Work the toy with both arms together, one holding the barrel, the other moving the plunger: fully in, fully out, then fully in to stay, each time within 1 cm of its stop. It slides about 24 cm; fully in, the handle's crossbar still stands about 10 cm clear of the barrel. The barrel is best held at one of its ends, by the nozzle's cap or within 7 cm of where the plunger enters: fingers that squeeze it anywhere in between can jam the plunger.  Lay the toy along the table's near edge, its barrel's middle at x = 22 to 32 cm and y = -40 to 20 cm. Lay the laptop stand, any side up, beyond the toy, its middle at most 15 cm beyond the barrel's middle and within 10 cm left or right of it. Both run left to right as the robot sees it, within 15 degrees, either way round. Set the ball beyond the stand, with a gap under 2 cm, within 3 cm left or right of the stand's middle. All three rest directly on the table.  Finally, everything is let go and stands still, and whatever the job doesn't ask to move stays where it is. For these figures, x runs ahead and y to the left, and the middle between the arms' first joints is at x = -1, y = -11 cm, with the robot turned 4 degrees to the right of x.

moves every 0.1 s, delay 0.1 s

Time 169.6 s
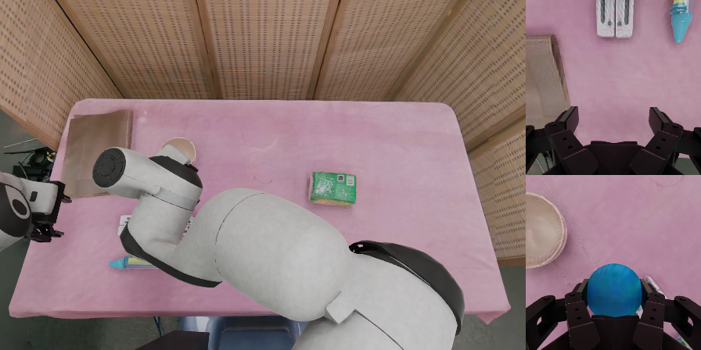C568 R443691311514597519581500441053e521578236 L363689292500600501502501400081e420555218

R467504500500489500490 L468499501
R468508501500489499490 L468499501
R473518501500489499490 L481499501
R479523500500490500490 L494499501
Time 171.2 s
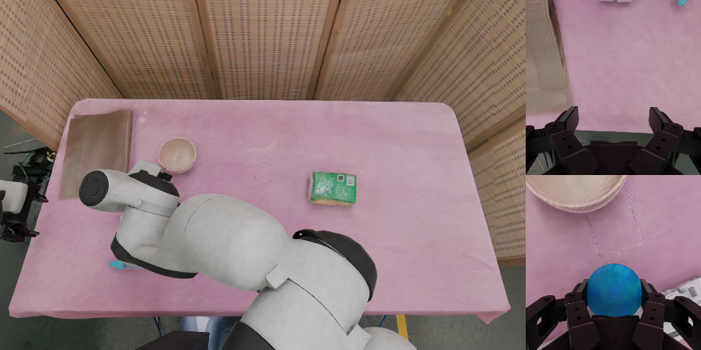C568 R427711310510597522592499461053e511595242 L352689292500600500502500400081e418557223

R499505501
R499502501
hold
hold
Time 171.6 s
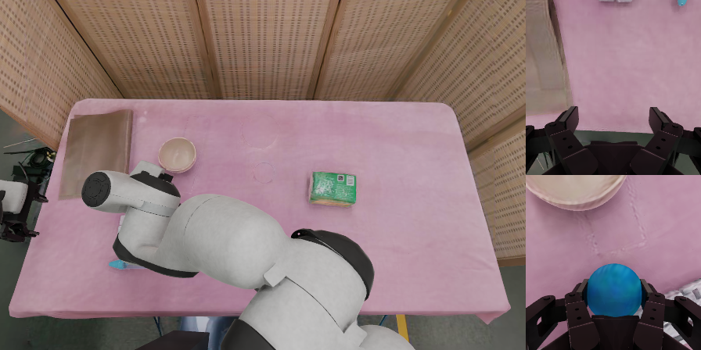C568 R427712311510597522592499461053e510596242 L352689292500600500502500400081e418557223

hold
R499499499500499500526
R499499499500500500526
R500496500500500500526
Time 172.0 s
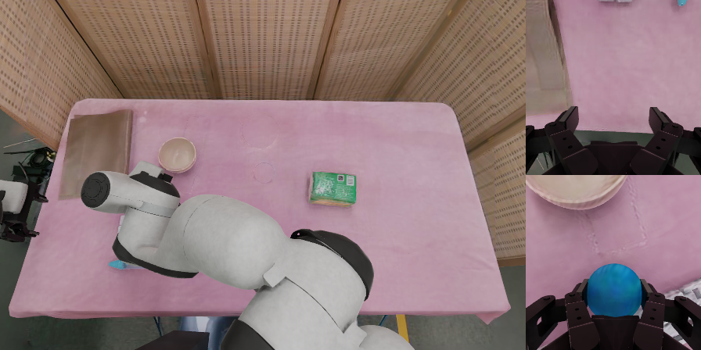C568 R427712311510597522592500461059e511595242 L352689292500600500502500400081e418557223

R500494500500500500519
R501476499500500500510
R501460498
R501450497
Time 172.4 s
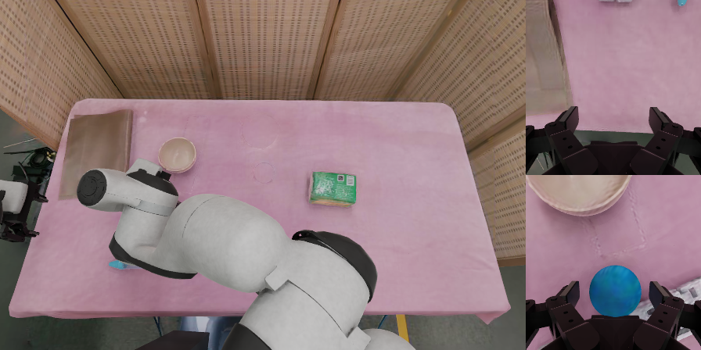C568 R426703311509597523592500461078e512591240 L352689292500600500502500400081e418557223

R502453497
R502459497
R502458498
R501475497
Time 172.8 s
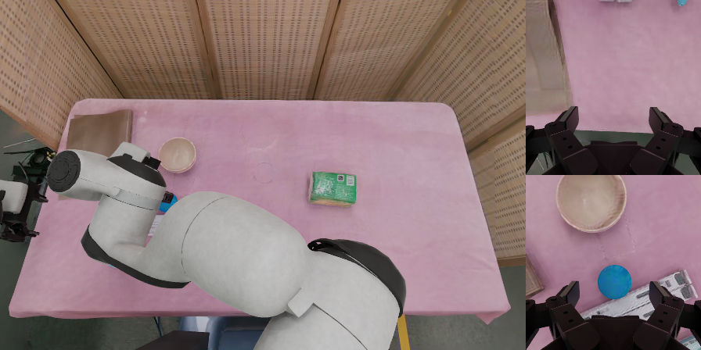C568 R427683311510597523592500460078e515583237 L352689292500600500502500400081e418557223

R501494498
R500507499
R500503500
hold
